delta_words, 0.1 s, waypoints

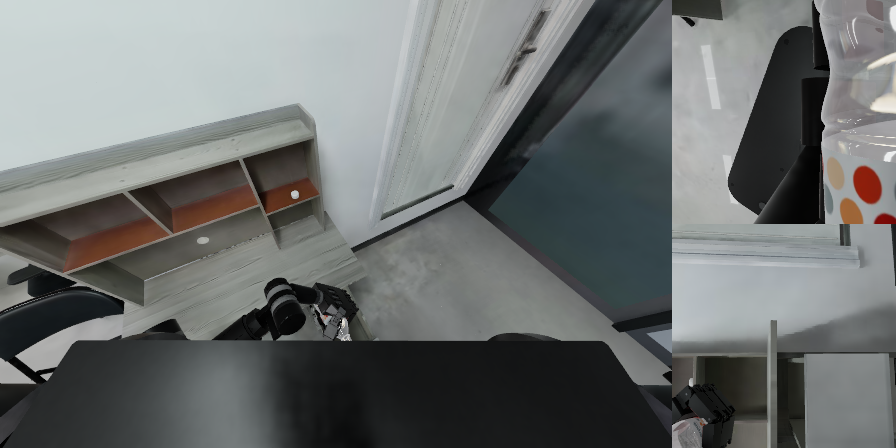R 315 964 -24, 54 36 77, -81 49 34, 105, tips -33 87 166, 37 199 218, 34 227 195, 34 245 163. L -25 832 146, 48 38 -79, 0 -90 -43, 0, tips -18 -101 152, -23 -95 118, -32 -109 91, -30 -130 68. Base. Camera 1265, 0 79 61, 100 1 0

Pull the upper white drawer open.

R away 1 tipaway 0 close 1t501501500i500500500m501500500r501500500 L down 1 ccw 1t499500501i500499501m500500500r500500500 B500485489
